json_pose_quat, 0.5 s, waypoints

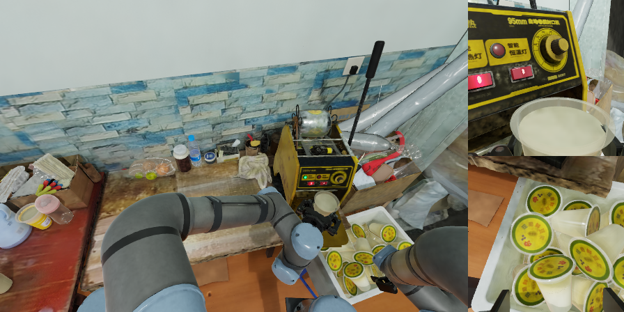R 179 -585 85, 40 25 -88, 54 -84 0, 88. L 349 -369 277, 79 -60 -14, -61 -80 0, 75. Camera -67 -60 988, 67 4 -74, 4 -100 -2
{"right": {"position": [0.179, -0.585, 0.085], "rotation": [0.068, -0.931, -0.273, -0.234], "gripper": 0.088}, "left": {"position": [0.349, -0.369, 0.277], "rotation": [0.210, 0.716, -0.241, 0.621], "gripper": 0.075}}

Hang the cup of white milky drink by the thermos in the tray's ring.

{"left": {"position": [0.359, -0.365, 0.231], "gripper": 0.034}}
